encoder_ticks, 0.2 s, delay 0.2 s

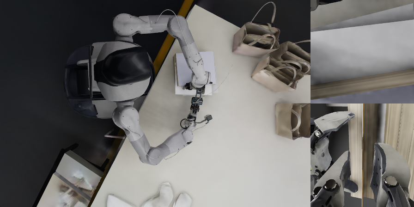R joints -32 -30 -7 -79 76 -35 47, 449 -149 120, 32 95 0, 1 0 -100, 21. L joints 6 -85 5 -71 8 -32 -64, 419 -88 124, -3 -26 -97, -99 12 0, 126. Camera 109 -174 2016, 3 0 -100, 100 -1 3
1679,1711,1971,1154,2918,1655,2587,21,2116,1077,2099,1238,2144,1687,1318,126

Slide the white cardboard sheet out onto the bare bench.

1681,1698,1969,1141,2904,1661,2559,21,2116,1077,2099,1237,2144,1687,1318,126
